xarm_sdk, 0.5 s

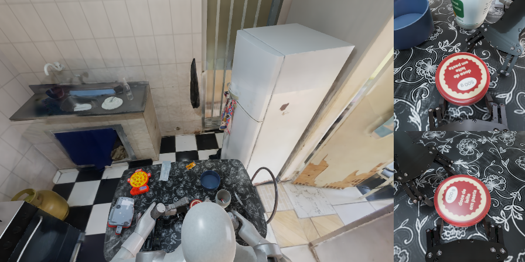R 352 1 19, 47 64 -61, 81 -59 1, 71. L 365 90 20, 23 -75 -62, -96 -29 -1, 71. Camera -72 37 1257, 70 -2 -71, -4 -100 -2
right.set_servo_cartesian([351.5, 0.7, 19.3, 179.5, -52.2, 54.2])
right.set_gripper_position(850)
left.set_servo_cartesian([365.1, 90.4, 20.2, -179.4, -51.6, -73.7])
left.set_gripper_position(850)

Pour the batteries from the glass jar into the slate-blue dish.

right.set_servo_cartesian([348.2, -9.6, 32.8, 179.9, -52.5, 54.2])
left.set_servo_cartesian([365.5, 101.8, 27.2, -179.7, -52.0, -73.9])
left.set_gripper_position(842)
